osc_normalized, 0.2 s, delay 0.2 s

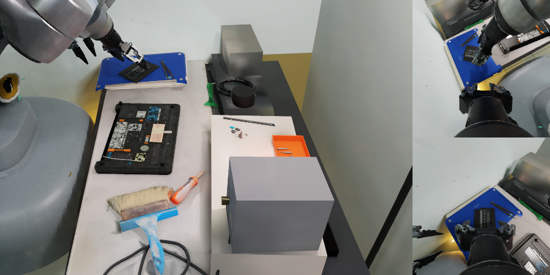R 298 220 65, 35 42 -84, 77 -63 0, 94. L 165 248 82, 36 -6 -93, -46 -88 -12, 40. Camera 434 -839 656, 5 77 -64, 100 -7 0

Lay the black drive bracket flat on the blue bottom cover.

[-0.004, 0.006, 0.019, 0.008, -0.002, 0.003, -0.81, 0.000, 0.000, 0.000, 0.000, 0.000, 0.000, 0.23]
